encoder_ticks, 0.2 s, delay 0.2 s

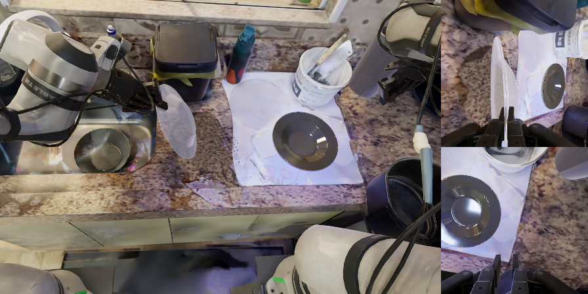R joints -21 -15 -6 -137 -8 125 -37, 412 -533 285, 2 -10 -99, 24 -96 10, 19. L joints -7 -6 -11 -147 -73 137 35, 438 50 209, 11 -70 -71, 6 -71 70, 6. Camera -16 0 844, 46 -13 -88, -7 -99 11
1809,1876,1985,488,1960,3472,1629,19,1974,1985,1926,380,1217,3612,2441,6

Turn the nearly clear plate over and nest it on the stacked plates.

1809,1876,1985,488,1960,3472,1629,19,1958,1918,1792,460,1569,3624,1884,0
